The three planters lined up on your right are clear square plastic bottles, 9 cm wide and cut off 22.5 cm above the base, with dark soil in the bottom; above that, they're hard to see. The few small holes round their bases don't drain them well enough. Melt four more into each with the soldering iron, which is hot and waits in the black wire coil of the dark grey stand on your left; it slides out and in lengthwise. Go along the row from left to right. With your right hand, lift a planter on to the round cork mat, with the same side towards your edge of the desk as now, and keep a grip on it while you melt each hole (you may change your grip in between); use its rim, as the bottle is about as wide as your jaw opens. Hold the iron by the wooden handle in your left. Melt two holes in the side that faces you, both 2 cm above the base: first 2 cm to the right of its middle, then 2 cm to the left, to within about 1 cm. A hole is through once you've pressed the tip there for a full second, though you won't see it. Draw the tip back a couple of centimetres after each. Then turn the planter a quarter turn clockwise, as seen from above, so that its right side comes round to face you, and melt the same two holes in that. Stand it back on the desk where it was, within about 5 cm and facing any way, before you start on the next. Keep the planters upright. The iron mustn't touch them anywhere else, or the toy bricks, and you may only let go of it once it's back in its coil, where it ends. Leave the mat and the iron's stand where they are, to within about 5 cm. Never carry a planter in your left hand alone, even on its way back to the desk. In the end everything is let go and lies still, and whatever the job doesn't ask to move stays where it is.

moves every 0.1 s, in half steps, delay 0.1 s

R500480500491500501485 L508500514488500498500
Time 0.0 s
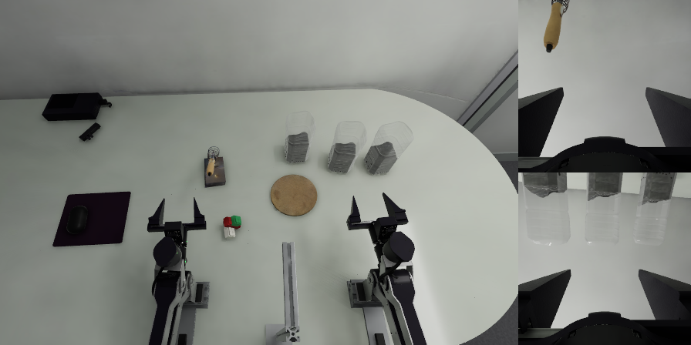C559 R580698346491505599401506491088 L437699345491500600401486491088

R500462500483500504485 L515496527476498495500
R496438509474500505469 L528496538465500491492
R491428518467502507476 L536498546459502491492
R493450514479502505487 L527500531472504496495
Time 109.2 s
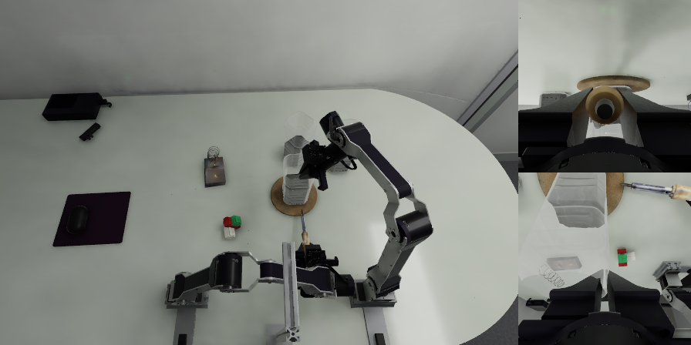C559 R529698361445583494506497400003 L537737320499561579400498500024

R494456504507500505499
R494472504505500504499
R495484502
R496484500
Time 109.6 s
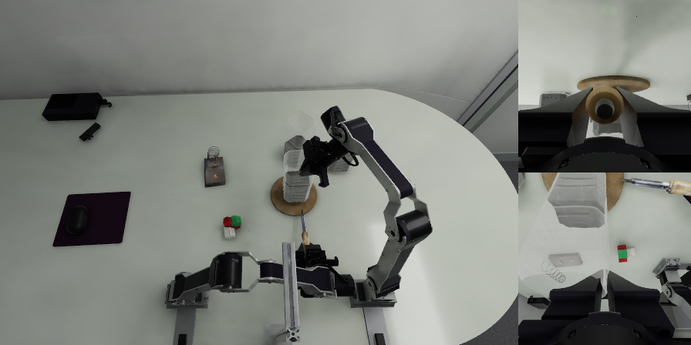C559 R529694361445583495505498400003 L537737320499561579400498500024

R496484500504498506499
R496484500504498506499
R496484500
R497488501
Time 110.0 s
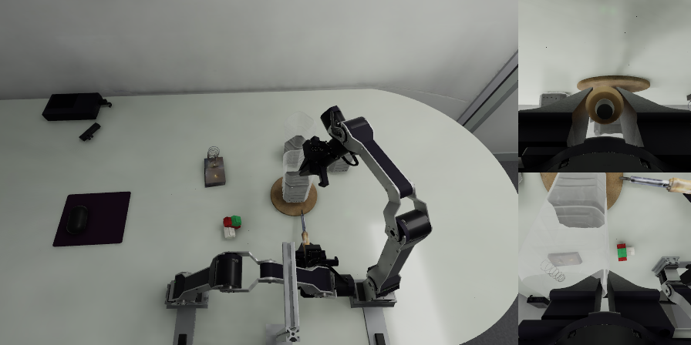C559 R528693361444583495506497400003 L537737320499561579400498500024

R499490502
R499496502
hold
hold
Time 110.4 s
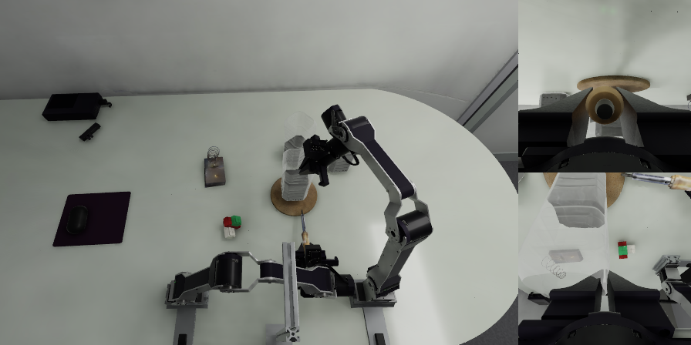C559 R528692361443582496506499400003 L537737320499561579400498500024

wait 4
R496500500500512500499
R491500501500524500499
R489498502501532498499
R487498501501536498499
R486500503501538498499
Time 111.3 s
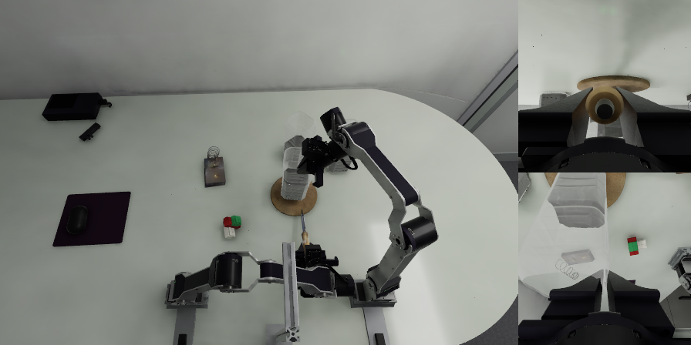C559 R526691363443582508484498401003 L537737320499561579400498500024

R487500506501538498499
R486500508501538498499
R488500510503540499499
R489498511504540500499
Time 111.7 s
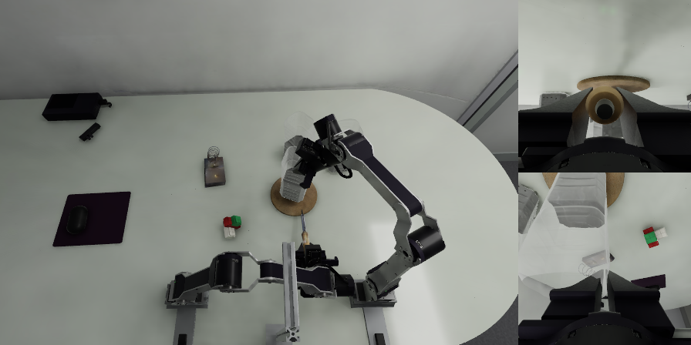C559 R523692364447582520461498408003 L537737320499561579400498500024

R489496513505540498499
R490496515503540497499
R489496517503538499499
R493496519503540499499
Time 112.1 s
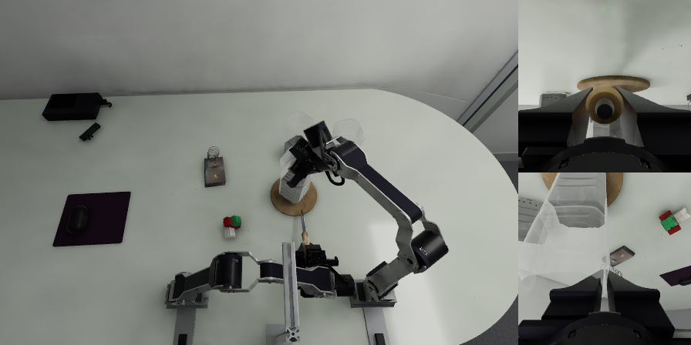C559 R521691365455583534437497422003 L537737320499561579400498500024

R492496521505542498499
R492496522505542498499
R491496524503540497499
R495496526503540497499
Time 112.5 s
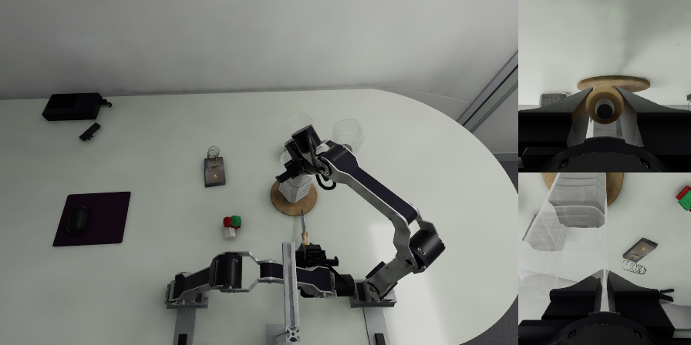C559 R519691368466583545418498443003 L537737320499561579400498500024

R497498525503542497499
R500500523503542497499
R500500523501542496499
R502500524502542494499
